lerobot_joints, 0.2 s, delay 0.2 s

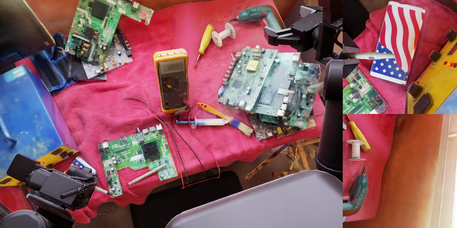R joints -2 -11 -16 -135 20 73 52, 467 -329 178, 81 22 -55, 27 -96 0, 107. L joints -61 86 -105 -154 144 -37 71, 202 253 72, 2 0 -100, 78 -62 1, 10. Camera 149 50 776, 25 -7 -97, -28 -96 0
{"right_j1.pos": -1.7, "right_j2.pos": -11.2, "right_j3.pos": -16.4, "right_j4.pos": -135.0, "right_j5.pos": 20.4, "right_j6.pos": 72.8, "right_j7.pos": 52.2, "right_grip.pos": 100, "left_j1.pos": -61.0, "left_j2.pos": 85.8, "left_j3.pos": -105.5, "left_j4.pos": -154.3, "left_j5.pos": 143.8, "left_j6.pos": -36.7, "left_j7.pos": 70.7, "left_grip.pos": 10}

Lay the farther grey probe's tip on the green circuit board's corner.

{"right_j1.pos": -1.7, "right_j2.pos": -11.2, "right_j3.pos": -16.4, "right_j4.pos": -135.0, "right_j5.pos": 20.4, "right_j6.pos": 72.8, "right_j7.pos": 52.2, "right_grip.pos": 100, "left_j1.pos": -55.2, "left_j2.pos": 86.3, "left_j3.pos": -109.7, "left_j4.pos": -160.3, "left_j5.pos": 144.2, "left_j6.pos": -59.3, "left_j7.pos": 64.1, "left_grip.pos": 0}
